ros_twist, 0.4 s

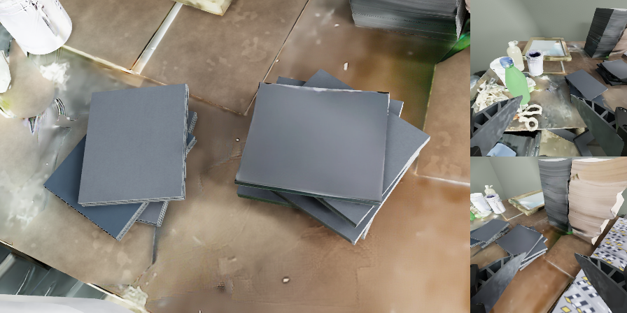R 250 -394 251, 74 33 -58, 38 -93 -4, 82. L 250 395 257, 75 -31 -58, -38 -93 0, 83. Camera 19 -199 737, 42 18 -89, 8 -98 -16

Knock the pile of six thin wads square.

right_twist: {linear: {x: 0.033, y: 0.019, z: -0.018}, angular: {x: -0.06, y: 0.11, z: 0.36}}
right_gripper: {position: 0.075}
left_twist: {linear: {x: 0.075, y: -0.037, z: -0.021}, angular: {x: 0.03, y: 0.11, z: 0.01}}
left_gripper: {position: 0.075}
